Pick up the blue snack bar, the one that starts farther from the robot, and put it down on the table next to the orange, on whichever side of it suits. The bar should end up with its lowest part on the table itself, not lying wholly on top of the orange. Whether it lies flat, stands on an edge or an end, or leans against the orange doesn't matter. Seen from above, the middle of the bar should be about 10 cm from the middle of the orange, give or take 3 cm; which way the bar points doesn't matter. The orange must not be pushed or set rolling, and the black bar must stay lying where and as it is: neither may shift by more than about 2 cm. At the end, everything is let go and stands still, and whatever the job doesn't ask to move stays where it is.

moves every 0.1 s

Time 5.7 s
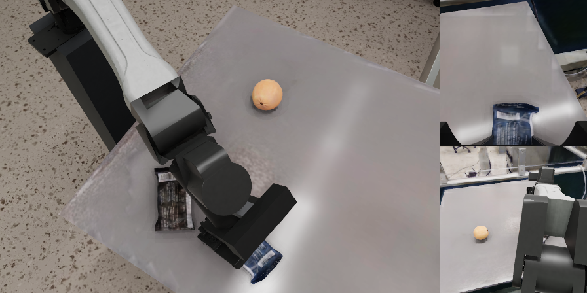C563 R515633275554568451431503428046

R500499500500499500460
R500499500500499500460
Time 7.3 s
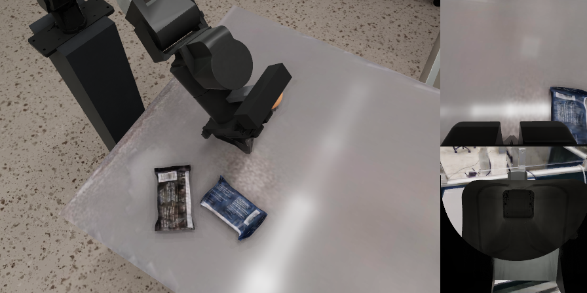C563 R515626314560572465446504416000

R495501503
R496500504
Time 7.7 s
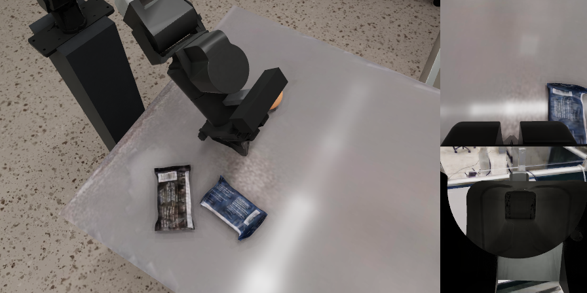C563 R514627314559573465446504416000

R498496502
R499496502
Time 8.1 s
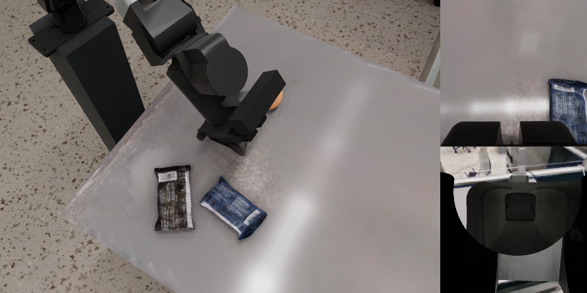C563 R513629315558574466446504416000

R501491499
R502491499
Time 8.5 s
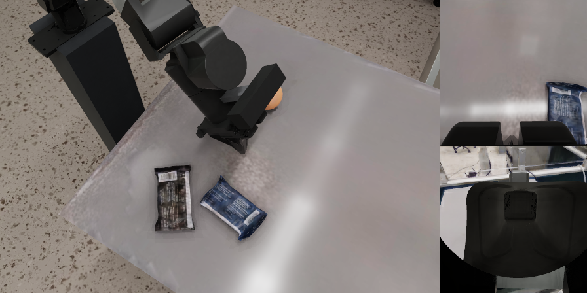C563 R513626315559573465446504416000

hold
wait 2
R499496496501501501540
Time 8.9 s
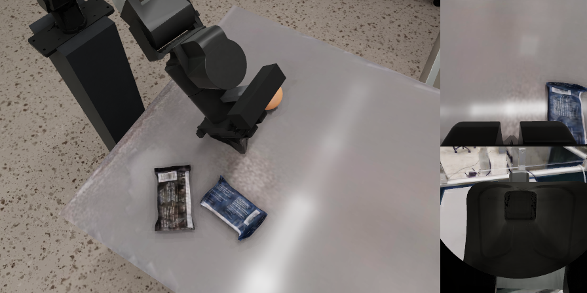C563 R513626315559573465446504416003

R497491491502502502540
R494487483503504503540
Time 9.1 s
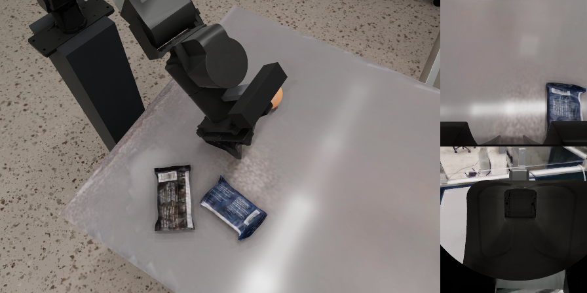C563 R514624314559573465445504416037

R492487476503505505540
R485498467505507508527
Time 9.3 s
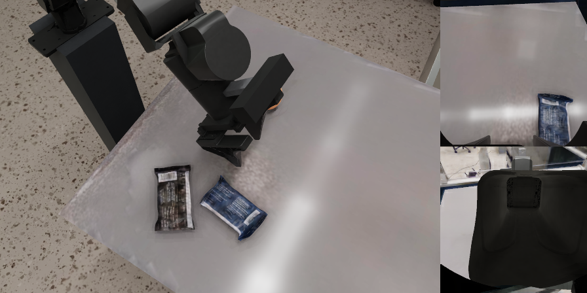C563 R515617309560571462444503417065

R479514464509508511517
R475529466511508514500
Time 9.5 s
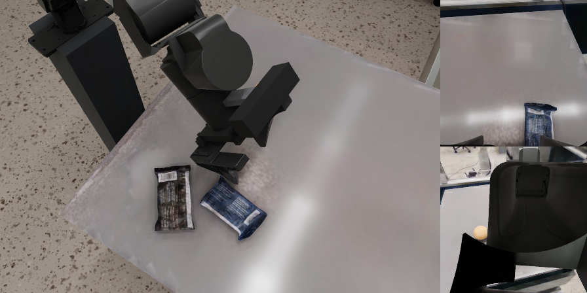C563 R514614301558571460441503420074

R473536471513508515500
R478540479511505513500
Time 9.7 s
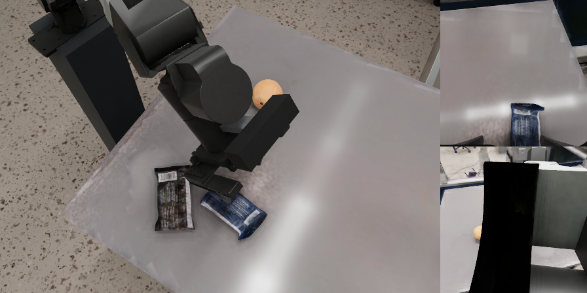C563 R511617295553575461437503422074

R485541485509503510500
R491542492507501508500
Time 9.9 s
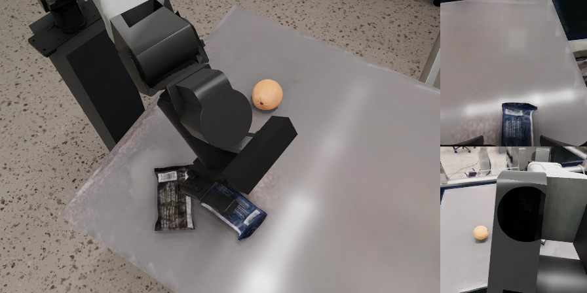C563 R510620293550578462436504423074

R496541495506501507500
R498537496504501506500
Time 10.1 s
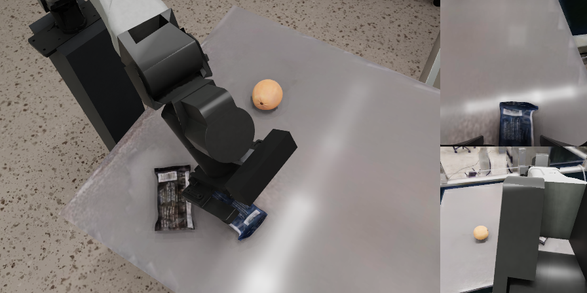C563 R510625292549579464436504423074

R498532496503501505500
R499527496502500504500
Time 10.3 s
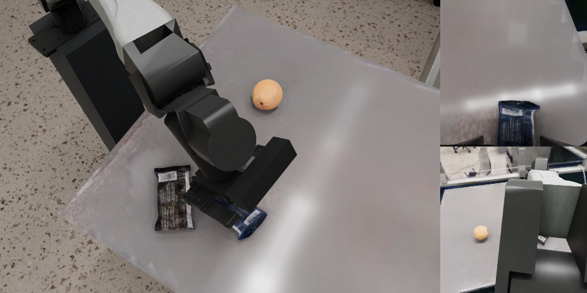C563 R510627292548581465436504423074

R500525495501500503500
R501523494
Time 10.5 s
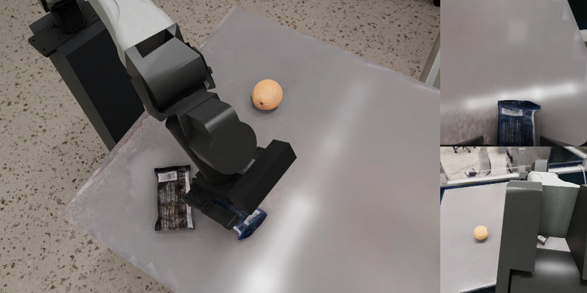C563 R510629292547581465436504423074

R501522494
R500520495
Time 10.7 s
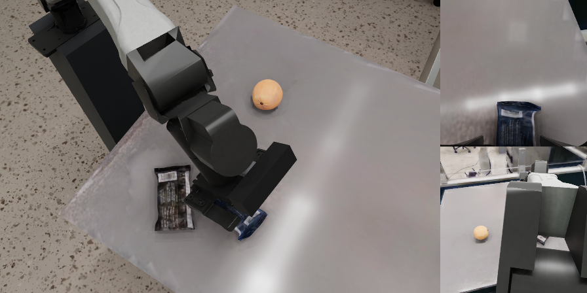C563 R510629292547581465436504423074

R500518496
R500517496
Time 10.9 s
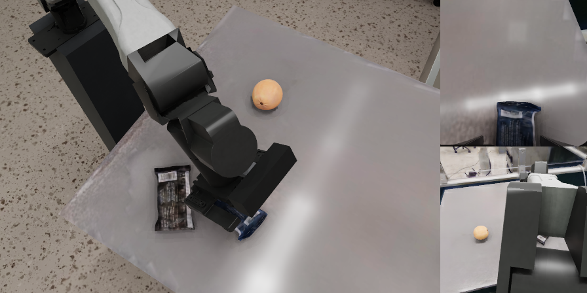C563 R511630292547581465436504423074

R500517496
R499515497
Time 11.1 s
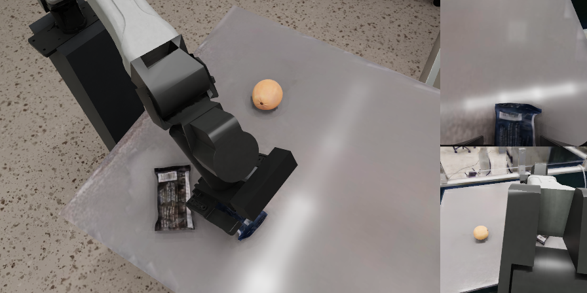C563 R511632291547581465436504423074

R498510499
R499502499
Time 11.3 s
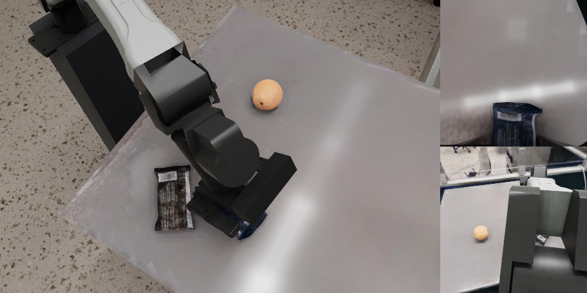C563 R510634291546582465436503423074

hold
hold
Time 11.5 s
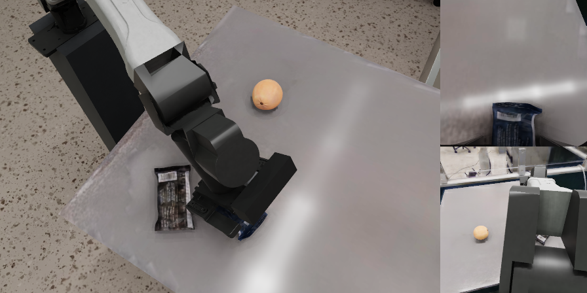C563 R510634291546582465436503423074

R500500500500500500460
R500500500501500500460
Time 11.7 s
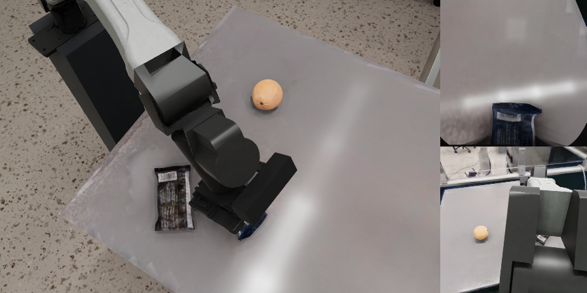C563 R510634291546582465436503423053

R500500500501500500460
R500500501501500500460
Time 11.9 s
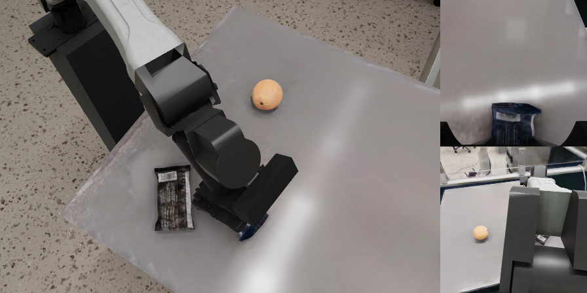C563 R511634290546582465436503423046

R498500502501500500460
R498500502501501500460
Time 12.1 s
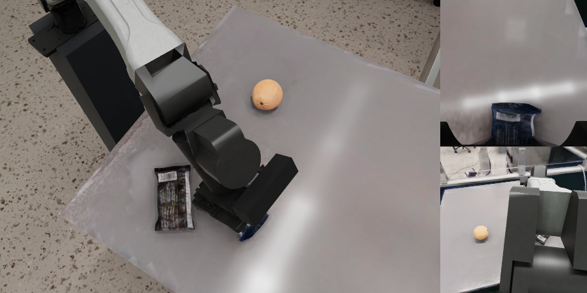C563 R511634290546582465436503423046

R498500502
R498500502
R498500502
R498500502
R498500502
R498500502
R499500502
R499500502
R499500502
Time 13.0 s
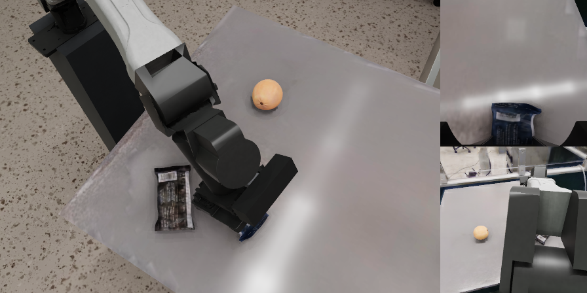C563 R511634290546582465436503424046

R499500502
R499500502
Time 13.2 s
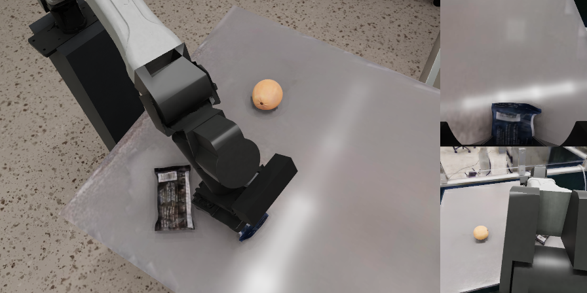C563 R511634290546581464435503424046

R499500502
R499500502
R498494504
R497489505
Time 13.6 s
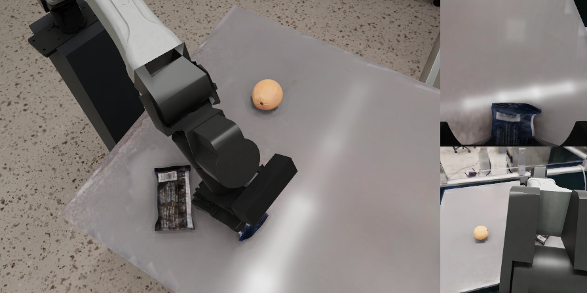C563 R511634291546582465435503424046

R496478509
R496468510
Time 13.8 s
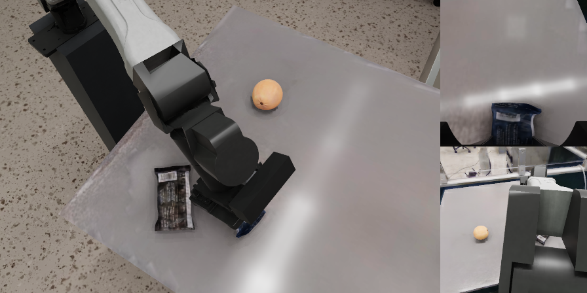C563 R509634292544583467435504424046

R496454512
R499440511496498498490
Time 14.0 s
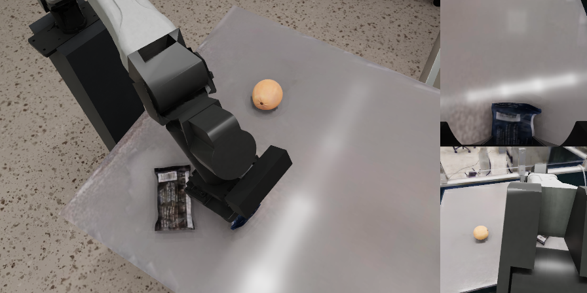C563 R507630295542585469434505425046

R502433521495498497490
R504431531494498496490
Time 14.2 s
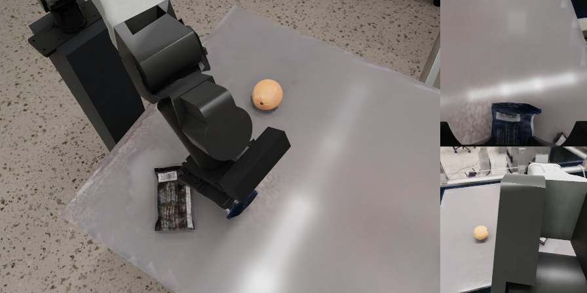C563 R506622298542585468434505425046

R509447551494497496490
R514465567496497497490
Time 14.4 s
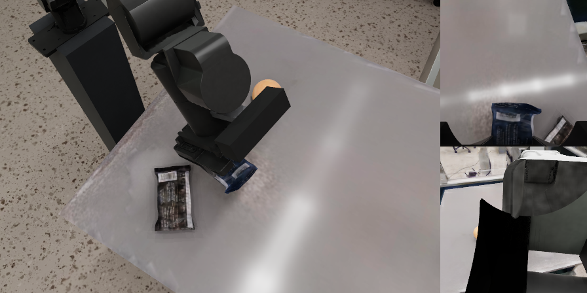C563 R505614308543585468435504424046

R517489567496497497490
R520503555495498496490
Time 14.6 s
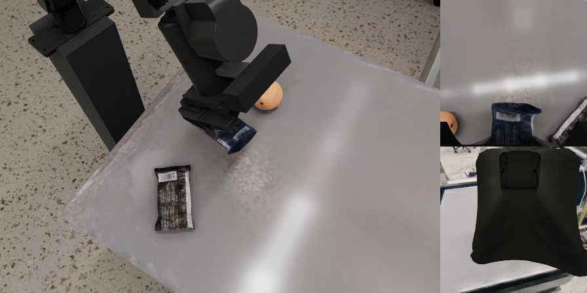C563 R506615323542586472438505422046

R518516528493500495490
R516522507492502493490
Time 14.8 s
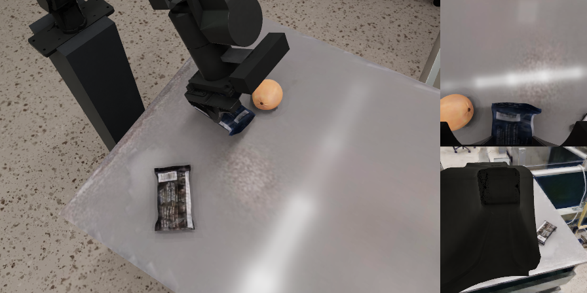C563 R506622332540588474439504421046

R516519490491503491490
R518514485490502490490
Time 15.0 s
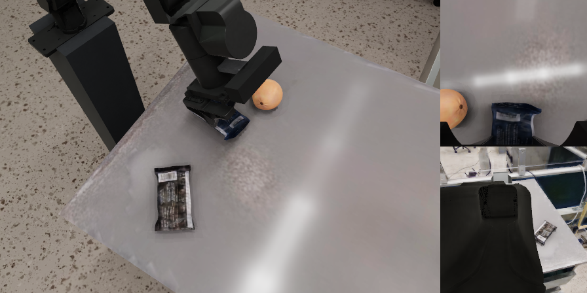C563 R505628333539588473438504422046

R522505483490500490490
R523503484490500491490
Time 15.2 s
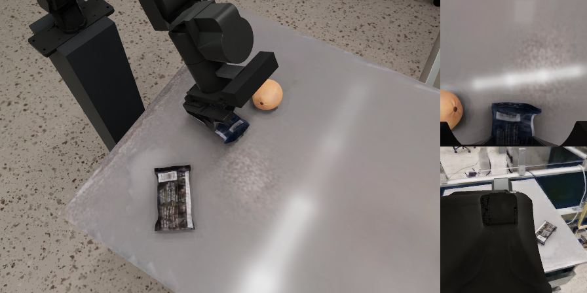C563 R505630332541587471437504422046

R521501485492499492490
R518502487493499494490
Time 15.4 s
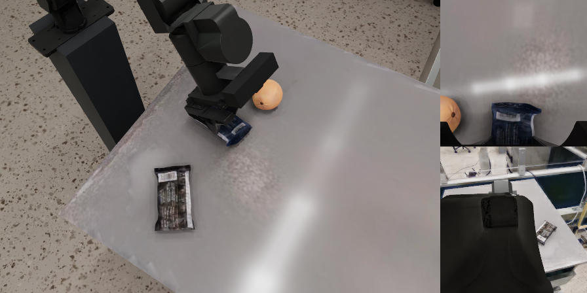C563 R506631331542585469437503423046

R516501489495499495490
R515500490495499495490
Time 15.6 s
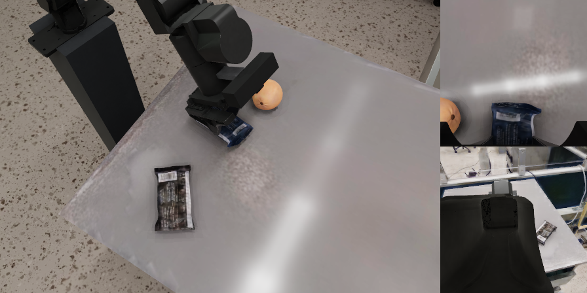C563 R506631331543584468437503423046

R514500491496499496490
R513501492496499497490
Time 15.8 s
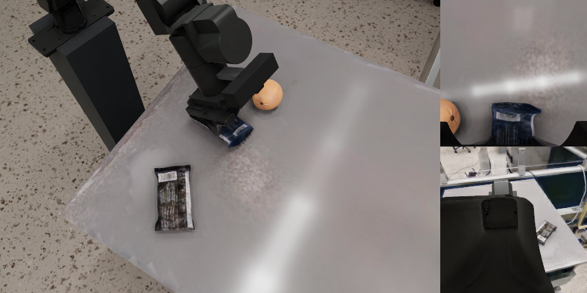C563 R506631331543584468437504423046

R513500492496499497490
R513500492496499497490
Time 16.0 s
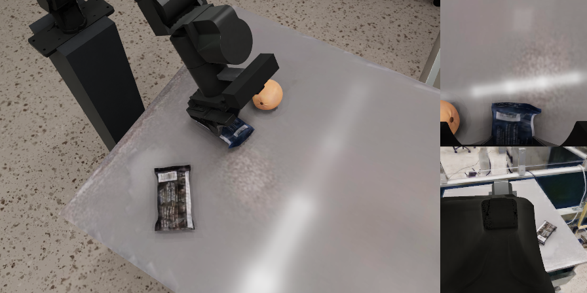C563 R507632330544584468437503423046

R511499493497499497490
R509497494497499498490
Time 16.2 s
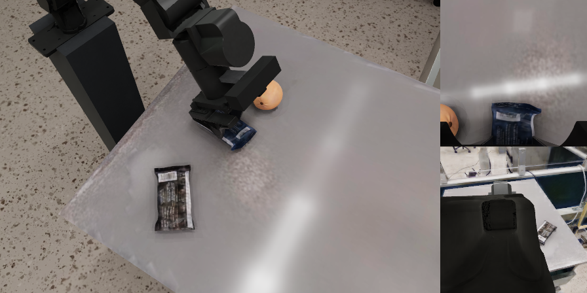C563 R508633330544583467437503423046

R507494495498499498490
R505494496
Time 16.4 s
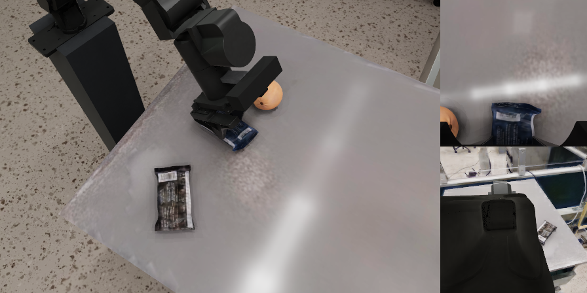C563 R509632329545583466437503423046

R504495497
R502497498
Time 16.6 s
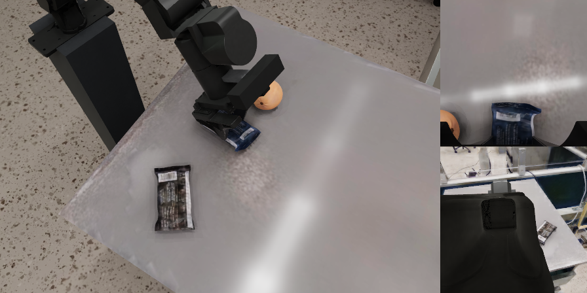C563 R510631329546582466437503422046

hold
hold
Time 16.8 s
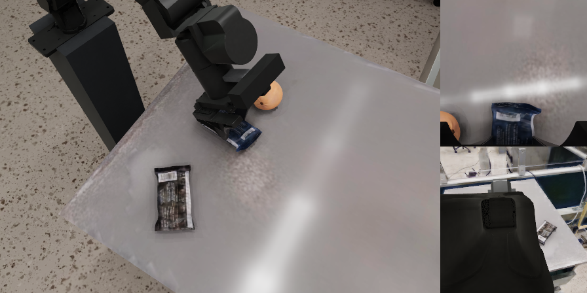C563 R510631329546582465437503422046

R498501501
R498502502
R498502502
R498502502
R498502502
R498502502
R498502502
R498505501
R498507501
R498509501
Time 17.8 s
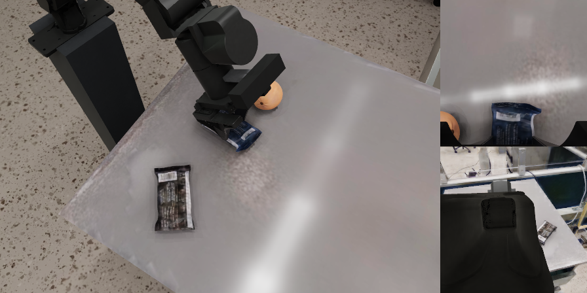C563 R510631329546582466437503422046

R499510501
R499509501
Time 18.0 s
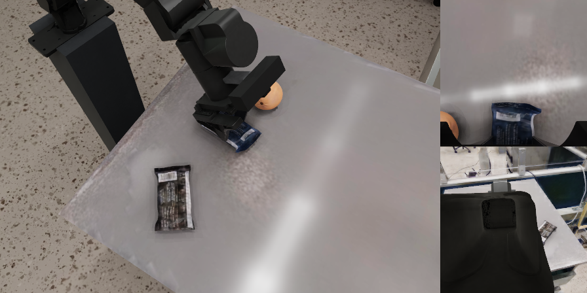C563 R510632329546582466437503422046

R499508501
R499506501499500500529
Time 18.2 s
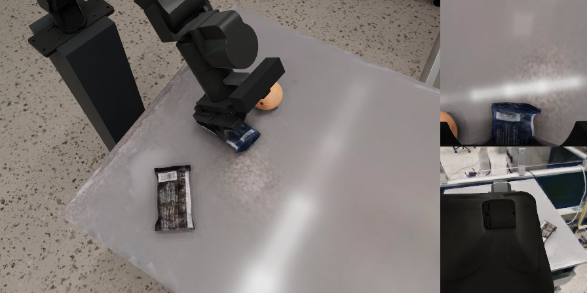C563 R510633329546582466437503422046

R499505501499500500529
R499504500499500499528
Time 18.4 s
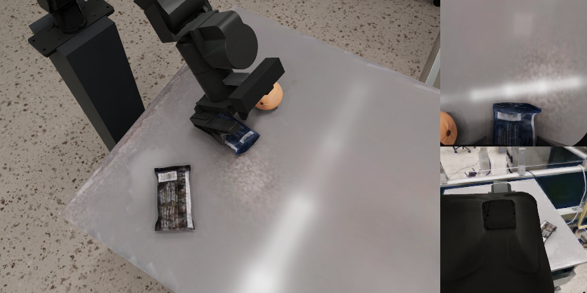C563 R510633329546582466437503422071

R499503501500500499508
R497498503
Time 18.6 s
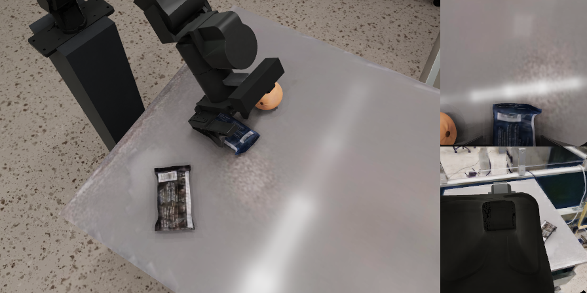C563 R510633329546582466437503422075

R496491504
R493477506
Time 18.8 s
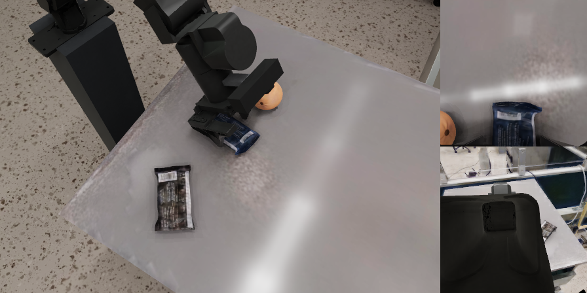C563 R509634329546582466437503422074

R489465509
R481448516
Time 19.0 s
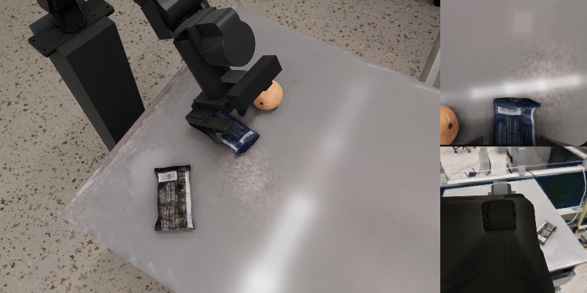C563 R508631330545583467437503422074

R475437520
R473440522
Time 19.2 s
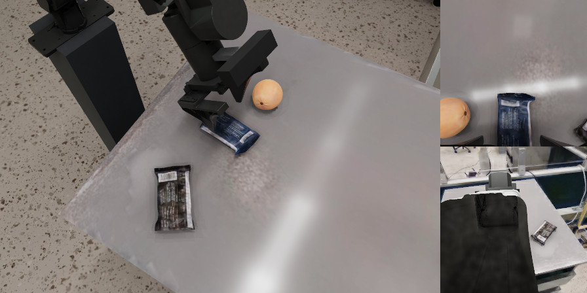C563 R506620332547581465437503422074

R472452522
R475472521502500503500
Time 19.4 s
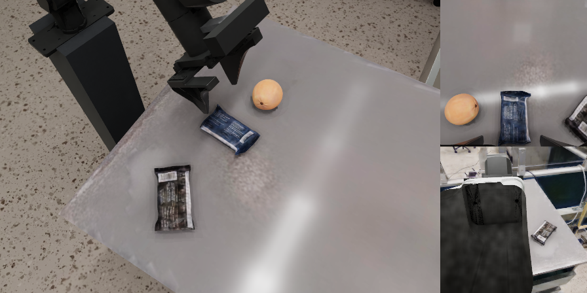C563 R503612334549579463437503422074

R478485518504500504500
R484492514503500504500
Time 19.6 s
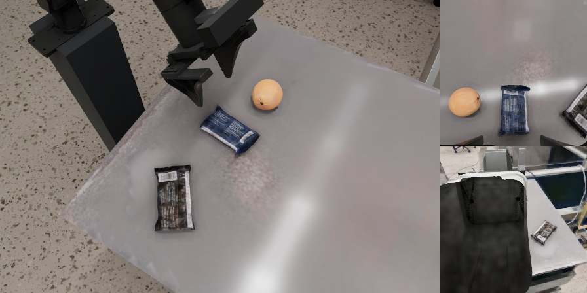C563 R501611336547581465437503422074

R488494510502500503500
R492492507
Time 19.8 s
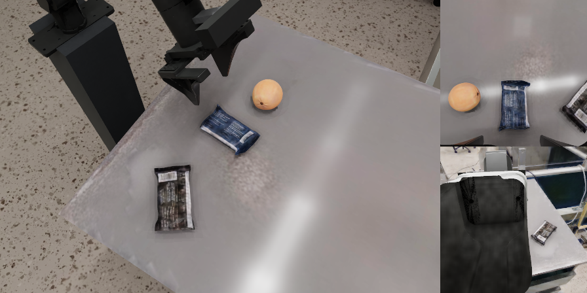C563 R500611337546582466437503422074

R493491505
R494490504
